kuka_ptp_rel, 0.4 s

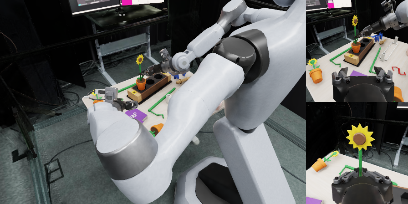R joints -159 -78 90 89 106 11 39, 607 136 166, 76 41 -50, 47 -88 0, 8. L joints 139 -18 -77 -108 -55 -4 33, 386 330 210, 59 -62 -51, -72 -69 0, 77. Camera -252 611 825, 62 -41 -67, -56 -83 -1

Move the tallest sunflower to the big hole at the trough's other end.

R: PTP_REL {A1 -0.15, A2 -1.46, A3 -2.50, A4 -1.71, A5 0.93, A6 2.33, A7 -1.09}
R: GRIP(0.0)
L: GRIP(78.0)
